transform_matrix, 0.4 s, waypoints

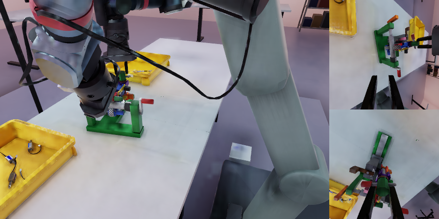R 382 2 198, -1 0 -100, -85 -52 1, 26. L 279 248 216, 26 -55 -79, 1 -82 58, 21. Camera -87 676 538, 33 -77 -54, -92 -39 -1
right matrix: 0.524 -0.852 -0.011 0.382 -0.852 -0.524 -0.004 0.002 -0.003 0.012 -1.000 0.198; gripper: 0.026
left matrix: 0.965 0.013 0.261 0.279 0.161 -0.817 -0.553 0.248 0.206 0.576 -0.791 0.216; gripper: 0.021

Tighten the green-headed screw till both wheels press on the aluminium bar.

right matrix: -0.171 -0.985 -0.018 0.381 -0.985 0.171 -0.005 0.003 0.008 0.016 -1.000 0.194; gripper: 0.000
left matrix: 0.965 0.014 0.261 0.279 0.161 -0.817 -0.553 0.248 0.206 0.576 -0.791 0.216
